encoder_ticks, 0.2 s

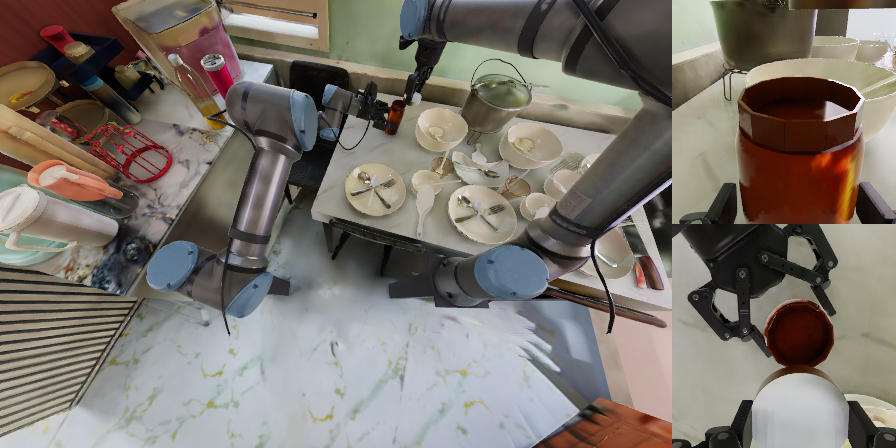R joints -68 -113 -83 -76 91 -28, 639 -261 180, 0 1 -100, 77 -64 -1, 62. L joints -108 -157 -64 -13 22 51, 668 -234 58, -9 -96 -28, -100 9 0, 79. Camera -70 3 648, 38 2 -92, 2 -100 -1
1279,759,1104,1188,3080,1729,62,817,259,1325,1902,2299,2634,79

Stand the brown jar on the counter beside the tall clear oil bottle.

1279,759,1104,1188,3080,1729,48,816,258,1327,1903,2299,2632,47
